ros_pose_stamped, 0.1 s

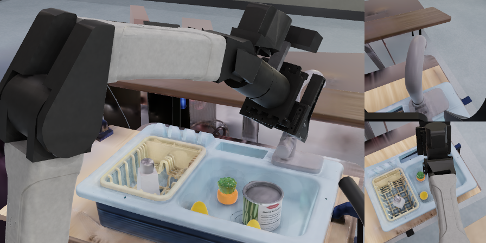R 475 -181 156, 77 -31 -56, -38 -93 -1, 64. Camera -241 -310 520, 82 37 -44, 41 -91 0
pose: {position: {x: 0.4748, y: -0.1815, z: 0.1564}, orientation: {x: 0.867, y: -0.172, z: 0.459, w: 0.088}}
gripper: {position: 0.0644}

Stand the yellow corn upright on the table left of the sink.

pose: {position: {x: 0.4745, y: -0.1815, z: 0.1561}, orientation: {x: 0.867, y: -0.172, z: 0.458, w: 0.088}}
gripper: {position: 0.0740}
